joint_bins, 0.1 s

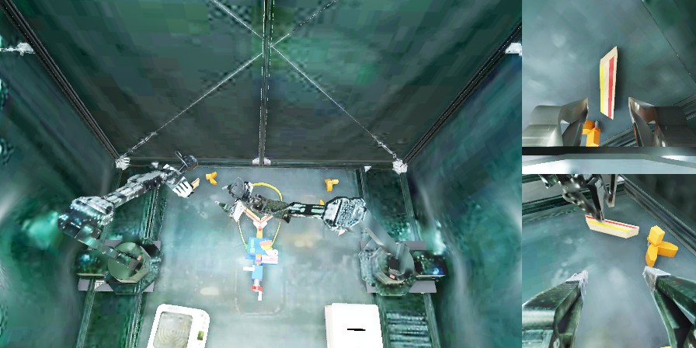R joints -23 41 -1 0 -22 0, 252 149 65, 36 87 -34, 92 -38 1, 51. L joints 65 -1 43 -14 27 30, 307 298 48, 28 -27 -92, 70 71 1, 43. Camera -226 20 1231, 44 -2 -90, 1 -100 2

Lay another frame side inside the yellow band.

128 128 128 128 128 128 253 128 131 129 126 125 130 216
